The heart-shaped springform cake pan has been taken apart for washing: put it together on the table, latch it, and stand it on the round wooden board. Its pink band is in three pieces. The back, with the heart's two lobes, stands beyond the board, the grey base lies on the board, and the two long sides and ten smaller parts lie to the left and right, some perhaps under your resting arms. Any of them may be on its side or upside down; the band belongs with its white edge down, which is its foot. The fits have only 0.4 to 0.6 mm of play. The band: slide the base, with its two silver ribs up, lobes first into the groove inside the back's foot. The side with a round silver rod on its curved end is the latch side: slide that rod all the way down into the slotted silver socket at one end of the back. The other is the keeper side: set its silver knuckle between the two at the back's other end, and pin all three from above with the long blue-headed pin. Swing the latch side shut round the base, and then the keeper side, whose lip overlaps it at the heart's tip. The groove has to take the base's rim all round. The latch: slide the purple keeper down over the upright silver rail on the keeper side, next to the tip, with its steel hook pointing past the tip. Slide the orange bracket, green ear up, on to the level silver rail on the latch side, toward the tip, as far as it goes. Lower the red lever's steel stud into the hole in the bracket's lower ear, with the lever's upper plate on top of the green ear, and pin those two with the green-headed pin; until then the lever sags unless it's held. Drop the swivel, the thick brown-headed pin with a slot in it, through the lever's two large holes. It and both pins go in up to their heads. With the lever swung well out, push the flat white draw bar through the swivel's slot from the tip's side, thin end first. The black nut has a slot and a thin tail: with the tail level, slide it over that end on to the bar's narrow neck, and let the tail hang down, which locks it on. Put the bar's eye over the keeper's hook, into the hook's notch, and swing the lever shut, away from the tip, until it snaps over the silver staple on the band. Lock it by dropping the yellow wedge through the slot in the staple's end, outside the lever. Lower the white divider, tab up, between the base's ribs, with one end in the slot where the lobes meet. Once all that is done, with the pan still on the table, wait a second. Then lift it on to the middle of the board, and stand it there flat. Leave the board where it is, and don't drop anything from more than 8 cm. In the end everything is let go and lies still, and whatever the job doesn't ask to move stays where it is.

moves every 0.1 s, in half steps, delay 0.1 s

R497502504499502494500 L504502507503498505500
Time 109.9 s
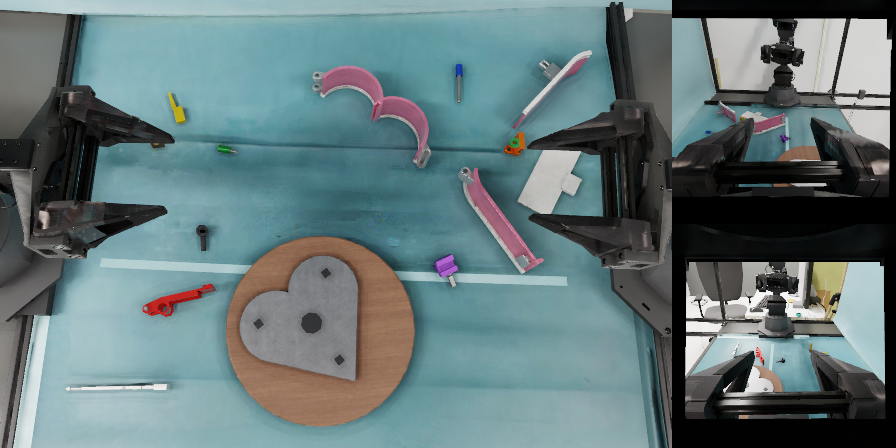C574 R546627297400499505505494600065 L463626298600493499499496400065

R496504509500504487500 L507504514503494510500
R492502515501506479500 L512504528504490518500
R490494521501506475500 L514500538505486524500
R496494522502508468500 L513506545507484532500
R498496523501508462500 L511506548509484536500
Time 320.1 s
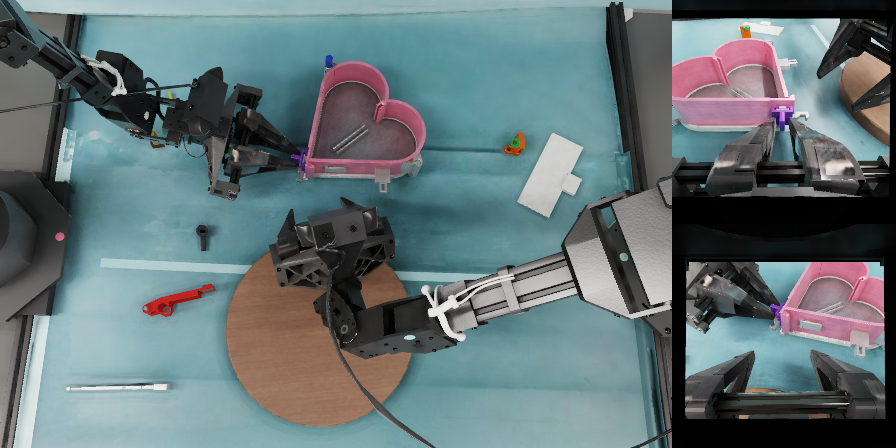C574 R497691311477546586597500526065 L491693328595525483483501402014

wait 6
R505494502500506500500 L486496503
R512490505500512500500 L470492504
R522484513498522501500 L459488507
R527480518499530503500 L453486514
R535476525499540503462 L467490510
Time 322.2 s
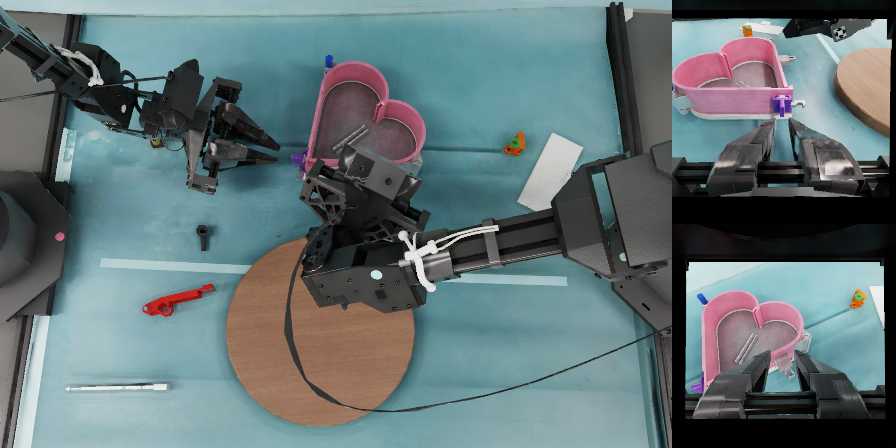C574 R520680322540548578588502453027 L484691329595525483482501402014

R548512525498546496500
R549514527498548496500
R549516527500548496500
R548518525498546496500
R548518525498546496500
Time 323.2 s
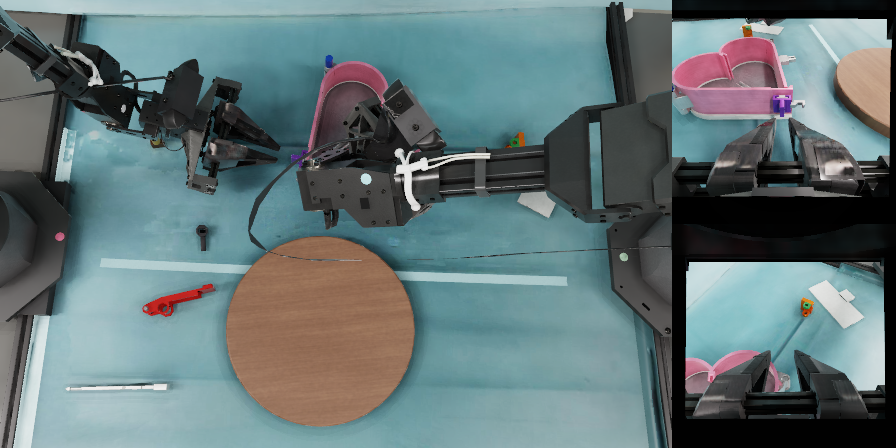C574 R536680330573550548554501416027 L484691329595525483482501402014

R500516500
R500512500
R500508500
R501504502
hold
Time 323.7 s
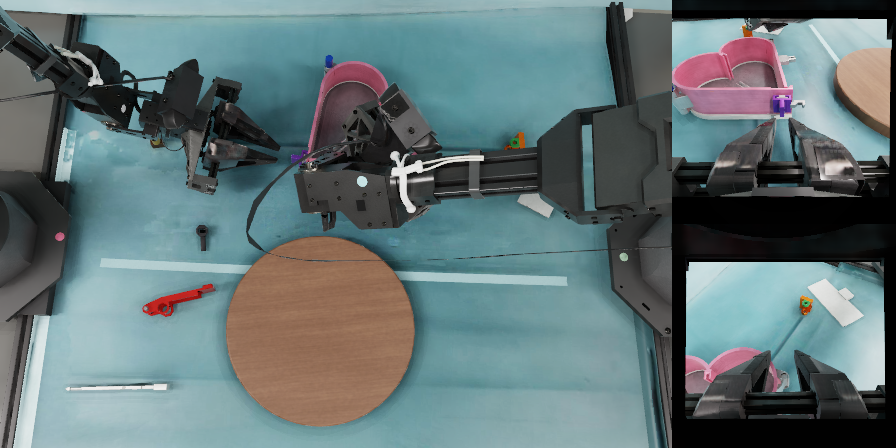C574 R535682329574549547554500416027 L484691329595525483482501402014

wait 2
R516506505497506504500
R532510511496514506500
R558514518493524513500
R572508522491530518500
R573506521492536520500
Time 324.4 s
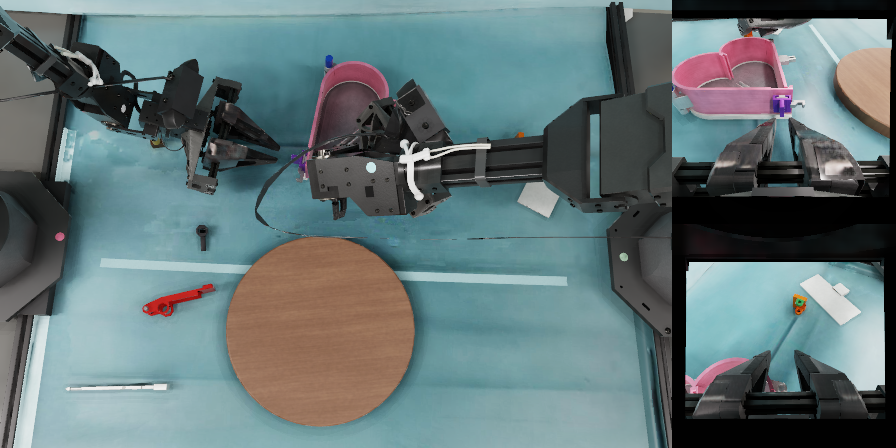C574 R541686331576553539545500411027 L484691329595525483482501402014

R572506520492538520500
R547502510496524513500
R542502508496522513500
R540502504497524513500
R541502506497524513500
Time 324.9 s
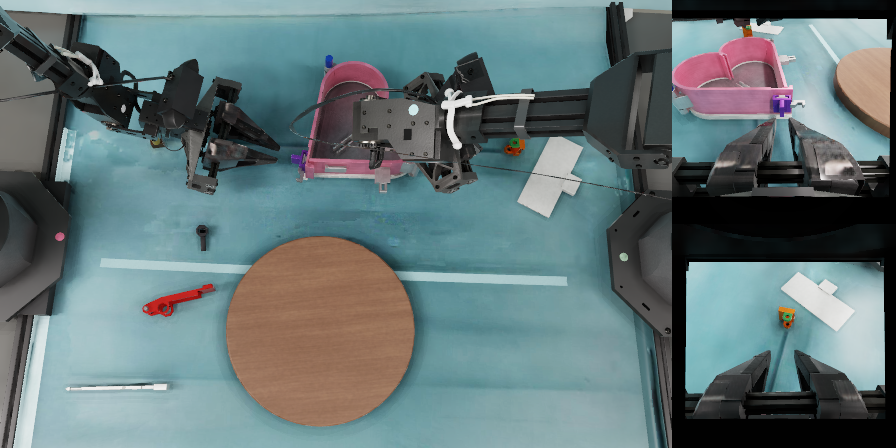C574 R554689335576563517522501402027 L484691329595525483482501402014

R538502508496522511500
R531500504498520510500
R527498500499516507500
R524498499499514507500
R520498499498510505500
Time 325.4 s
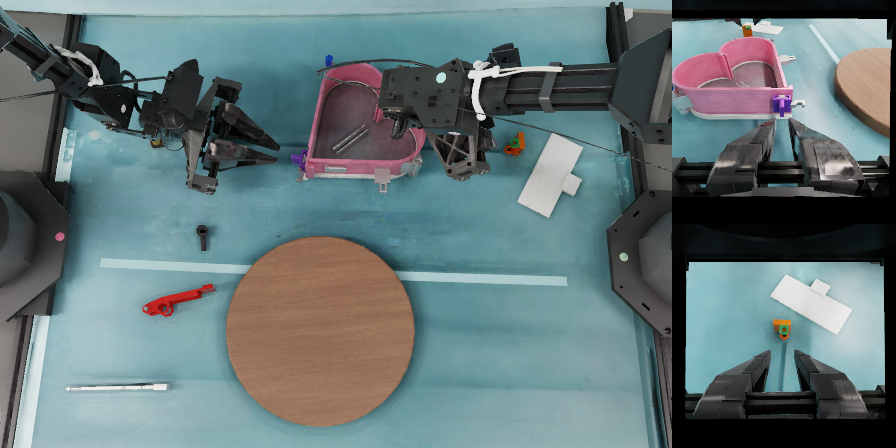C574 R559690337574567506508501400027 L484691329595525483482501402014

R520498499498510505500
R521498501498512505500
R520498499500512504500
R513496500500508504500
R510494497
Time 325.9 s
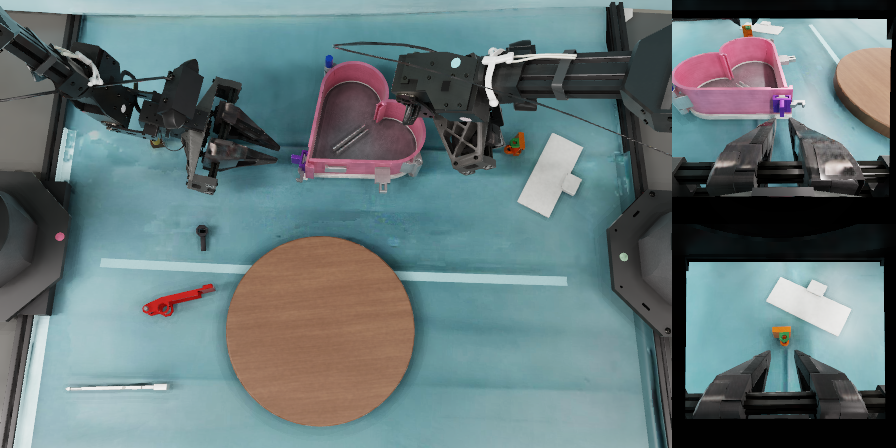C574 R562691338572570500500501400027 L484691329595525483482501402014

R506494495
R506494495
R506494495
R504494496
R503496496
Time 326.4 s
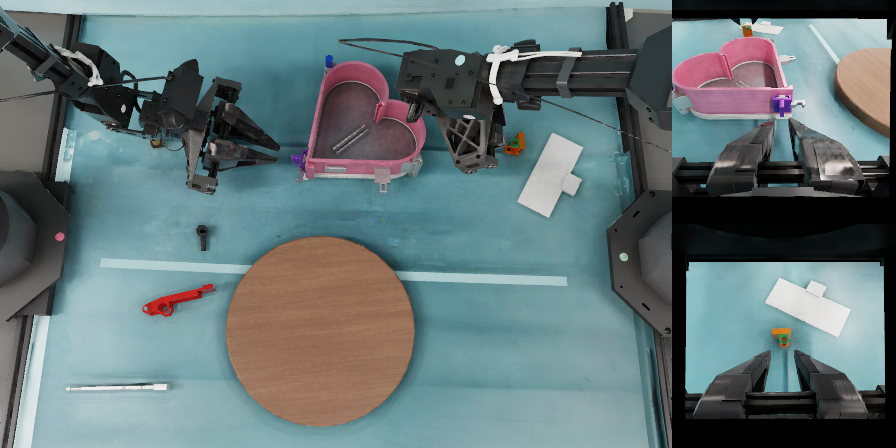C574 R563690338571570500499500400027 L484691329595525483482501402014

hold
hold
hold
hold
R511510499
R518516500499498498500
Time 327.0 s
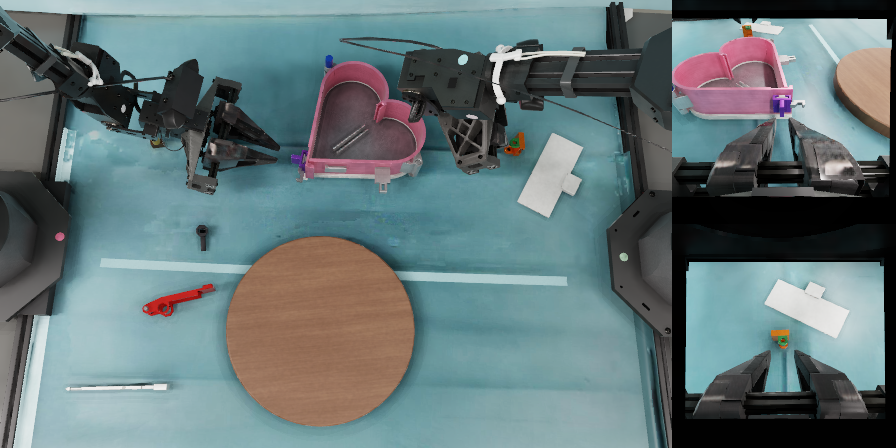C574 R563690338571571499499500400027 L484691329595525483482501402014

R518516500
R516514501
R514512502
R511510504
R511510504
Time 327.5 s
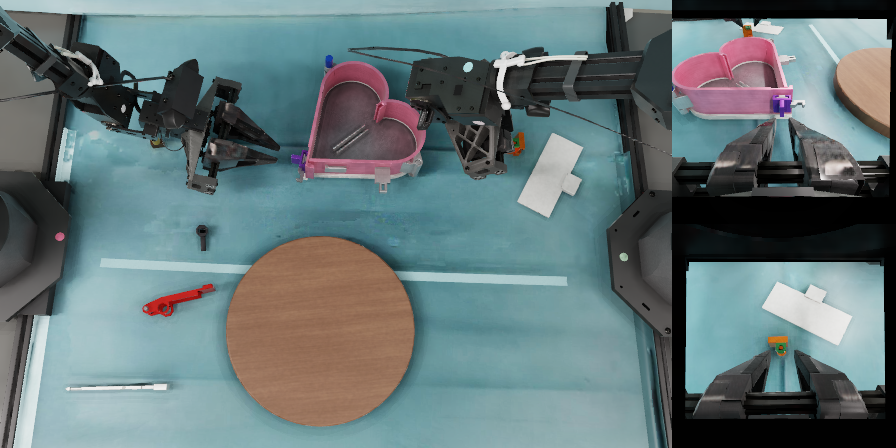C574 R566693337571570500500500400027 L484691329595525483482501402014

R513510503
R513512500
R513512503
R508508503
R505504502
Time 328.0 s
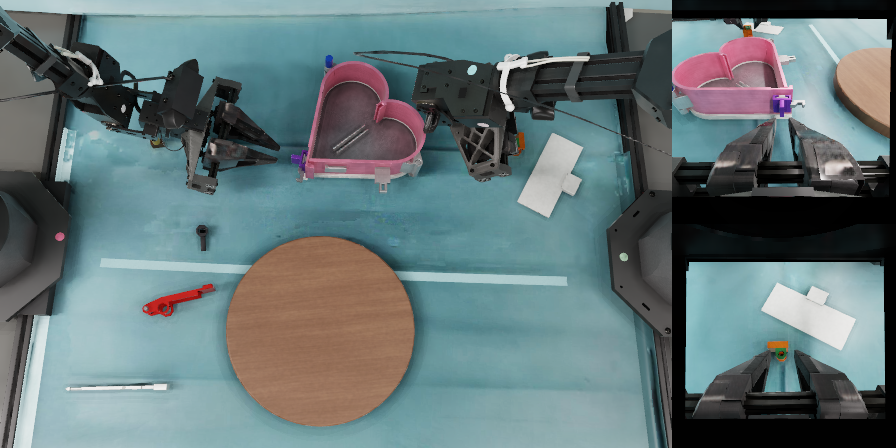C574 R568695337571570500500500400027 L484691329595525483482501402014

hold
hold
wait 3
R501502502500500500473
R501500502500500500473
R500500500500500500487
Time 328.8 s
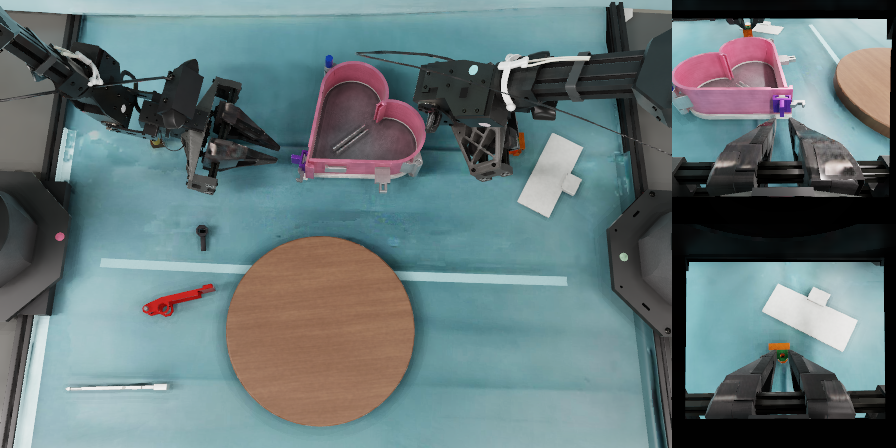C574 R569695337571570500500500400013 L484691329595525483482501402014

R500502500500500500489
R500502500500500500489
R500500500500500500489
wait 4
R500484500 L502500499499500507505
R500466500 L505498497502500513505
R500450500 L507496496505500524500
R497444499 L510496493507502532500
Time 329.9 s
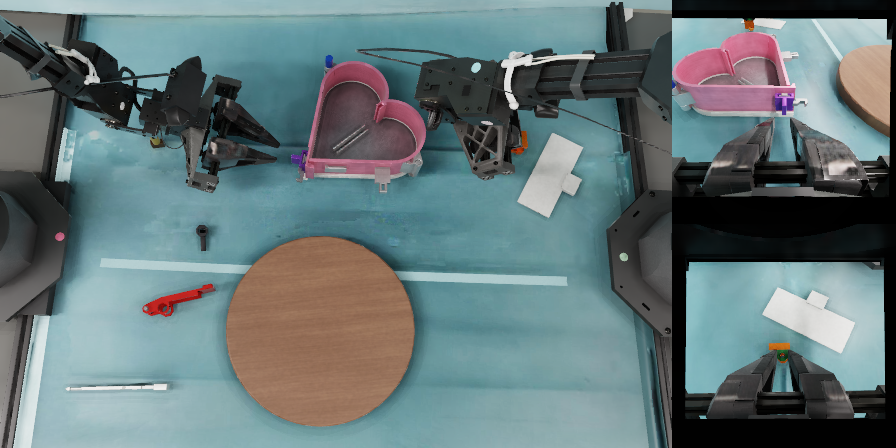C574 R569693337572570500499500400012 L484691330594531485484500401018

R490440498498494501490 L513494491507504537500
R479436499498488501490 L516490496511504539500
R466428495499480503490 L515488499513504534500
R456422488499472503490 L516488501512504528500
R453424487500470504490 L514492502509504522500
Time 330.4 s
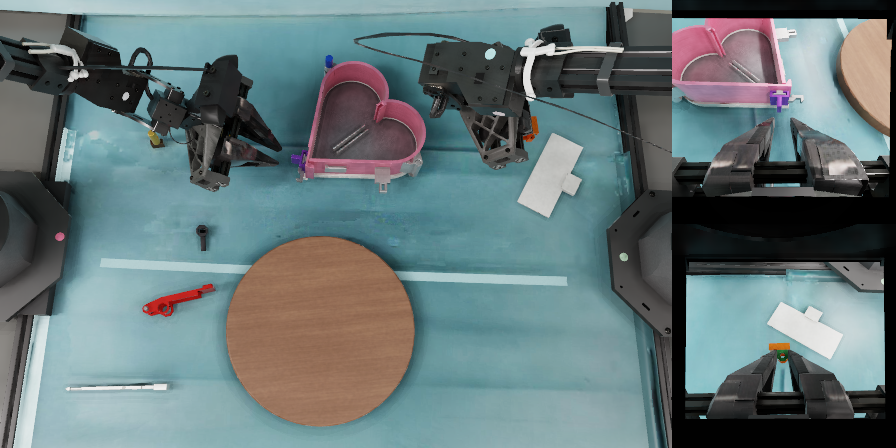C574 R567679336572569505508499400012 L485691328580558485483498401018

R451426487502468504490 L515490504510504520500
R446424487501464502490 L515488504511504517500
R452438488499468503490 L515488504510504511500
R448442486500464504490 L515488504508504507500
R441440485502460504490 L515488504506502508500
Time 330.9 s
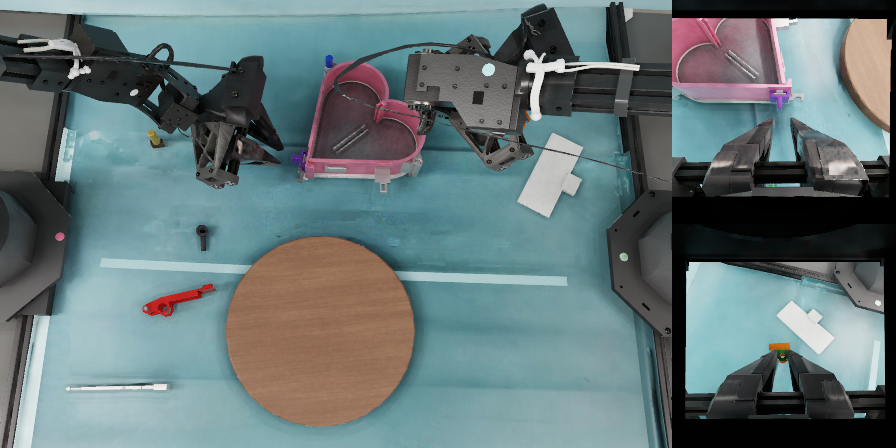C574 R558666334569569522532498405012 L485691328571569486482498402018

R434442479502454504490 L515488504506500504500
R430448477500452504490 L515488504506502499500
R431460479500452504490 L513490504
R431468479502454504490 L515490504
R431484479502452504490 L515490504
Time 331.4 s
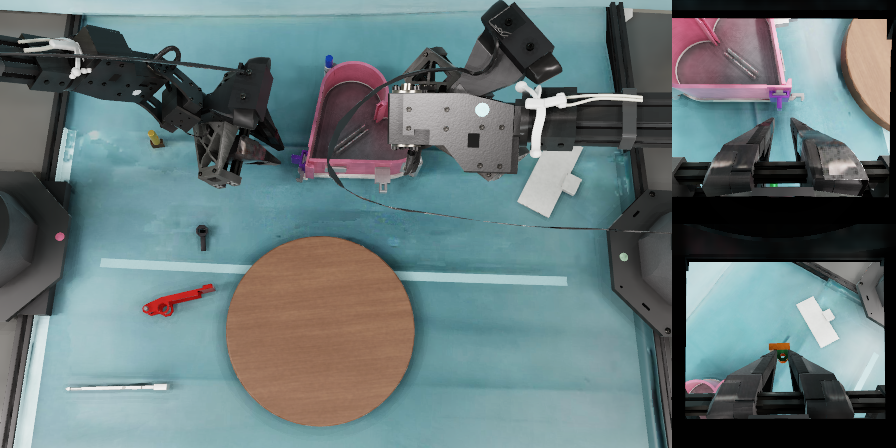C574 R546657329557569544563498422012 L485690329569571487482500402018

R431496479502452504490 L510492502
R428512478499452503490 L507496501
R427522479501452502490 L504498500
R427536479501452502490
R428544476500452500490
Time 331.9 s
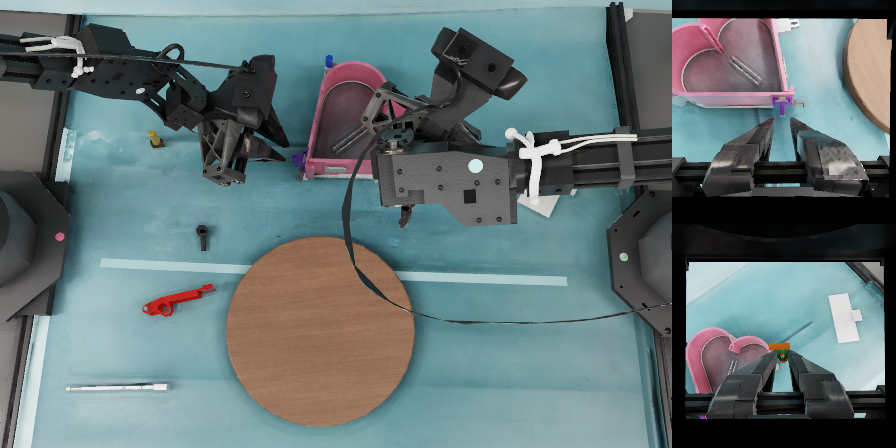C574 R534658325539570559584499446012 L487689329570571488482501402018

R432556476500452500490
R437564478501454497490
R453552483501466497490
R459556485501470497490
R459566485501470497490
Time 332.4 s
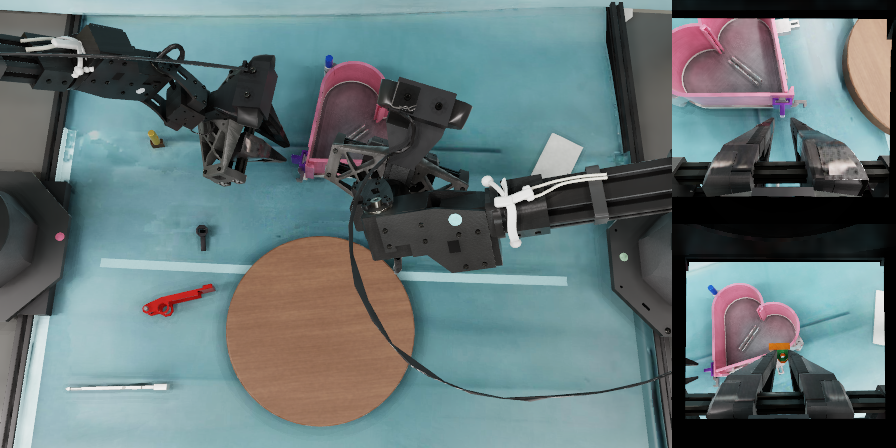C574 R522669322519571568596500473012 L487689329570571488482501402018

R457572481501468497490
R462568483501470497490
R470560484501474497490
R480540487501484497490
R486530489501488497490
